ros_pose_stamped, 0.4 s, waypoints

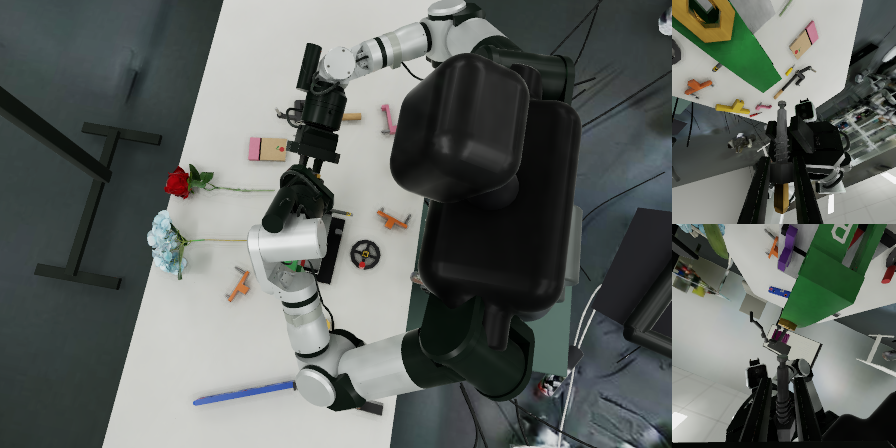R 326 -63 324, 5 94 -33, -90 -10 -42, 21. L 306 -49 365, 1 -70 -71, 81 -42 42, 22. Camera 198 234 1250, 5 -22 -97, -98 -22 0
right_pose: {position: {x: 0.3258, y: -0.0626, z: 0.3239}, orientation: {x: -0.683, y: 0.446, z: 0.292, w: 0.499}}
right_gripper: {position: 0.0212}
left_pose: {position: {x: 0.3064, y: -0.0493, z: 0.3647}, orientation: {x: 0.825, y: 0.420, z: -0.168, w: 0.340}}
left_gripper: {position: 0.0217}

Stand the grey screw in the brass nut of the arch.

right_pose: {position: {x: 0.3239, y: -0.1195, z: 0.3448}, orientation: {x: -0.697, y: 0.433, z: 0.281, w: 0.499}}
right_gripper: {position: 0.0213}
left_pose: {position: {x: 0.3079, y: -0.0456, z: 0.3646}, orientation: {x: 0.817, y: 0.433, z: -0.175, w: 0.339}}
left_gripper: {position: 0.0000}
